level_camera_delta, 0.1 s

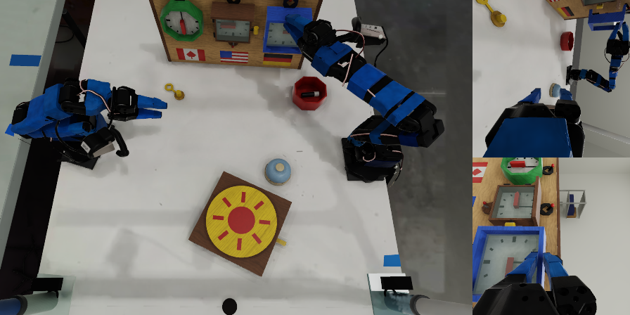R 105 404 444, -65 2 76, -1 -100 2, 6. L -156 499 301, 87 48 9, 47 -88 4, 28. Camera 623, 0 93 37, 100 0 0

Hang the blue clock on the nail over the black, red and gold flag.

R501501508500502500494 L500502500500500500501
